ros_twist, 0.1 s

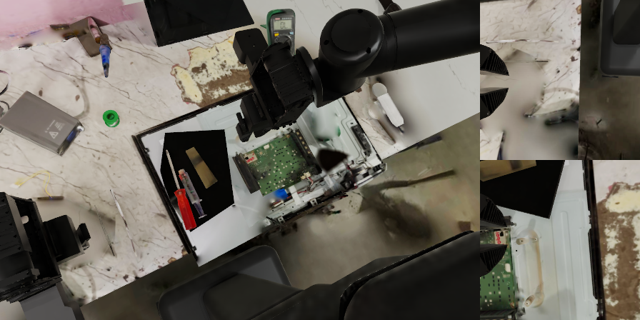R 369 -106 107, 1 -2 -100, -4 -100 1, 20. L 281 280 129, 2 1 -100, -3 100 1, 14. Camera 206 134 713, 18 -30 -94, -40 -89 21

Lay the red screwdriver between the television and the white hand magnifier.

right_twist: {linear: {x: 0.014, y: 0.304, z: -0.018}, angular: {x: 0.01, y: 0.01, z: 0.02}}
right_gripper: {position: 0.020}
left_twist: {linear: {x: 0.000, y: 0.000, z: 0.000}, angular: {x: 0.00, y: 0.00, z: 0.00}}
left_gripper: {position: 0.015}
